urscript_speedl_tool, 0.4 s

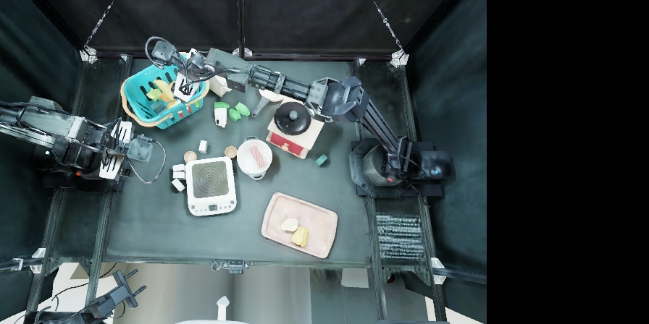R -212 714 444, -62 76 20, -30 1 -95, 31. L -305 725 209, 25 97 -5, 19 0 98, 63. Camera 876, -1 96 27, 100 1 0

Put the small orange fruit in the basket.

speedl(in_tool([0.010, -0.008, 0.027, 0.00, -0.02, 0.04]), a=5) # right
rq_move(255) # right
speedl(in_tool([0.000, 0.000, 0.000, 0.00, 0.00, 0.00]), a=5) # left
rq_move(0) # left
